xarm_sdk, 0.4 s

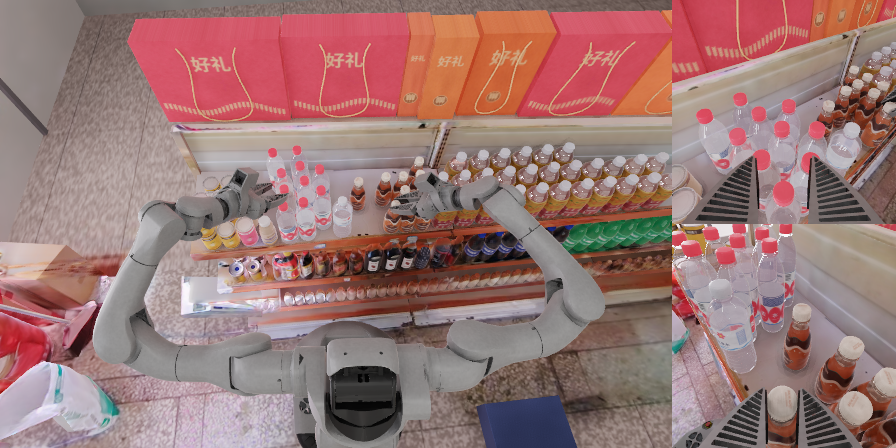R 554 -153 171, 37 60 -71, 86 -52 0, 31. L 519 216 307, 63 -44 -64, -57 -82 0, 52. Camera -140 42 1267, 50 0 -87, -1 -100 -1
right.set_servo_cartesian([554.2, -153.0, 171.4, 179.7, -44.8, 59.1])
right.set_gripper_position(217)
left.set_servo_cartesian([518.7, 216.2, 306.5, 179.9, -50.2, -34.8])
left.set_gripper_position(372)

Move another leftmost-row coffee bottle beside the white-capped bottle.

right.set_servo_cartesian([563.4, -123.4, 171.3, 179.4, -44.8, 50.5])
right.set_gripper_position(127)
left.set_servo_cartesian([518.7, 216.1, 306.6, 179.7, -50.2, -34.7])
left.set_gripper_position(381)
